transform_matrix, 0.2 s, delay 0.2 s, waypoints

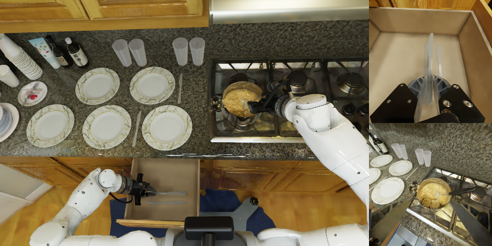R 528 -216 310, 65 28 -70, 39 -92 0, 84. L 272 256 -121, -1 -59 -81, -100 0 1, 11. Camera 0 6 1144, 46 7 -88, 0 -100 -8
right matrix: 0.650 0.387 0.654 0.528 0.271 -0.922 0.277 -0.216 0.710 -0.003 -0.704 0.310; gripper: 0.084
left matrix: 0.009 -1.000 -0.007 0.272 -0.808 -0.003 -0.589 0.256 0.589 0.011 -0.808 -0.121; gripper: 0.011

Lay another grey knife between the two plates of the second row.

right matrix: 0.651 0.384 0.655 0.528 0.269 -0.924 0.274 -0.216 0.710 -0.002 -0.704 0.309
left matrix: 0.012 -1.000 0.010 0.308 -0.811 -0.015 -0.585 0.265 0.585 -0.001 -0.811 -0.075; gripper: 0.000
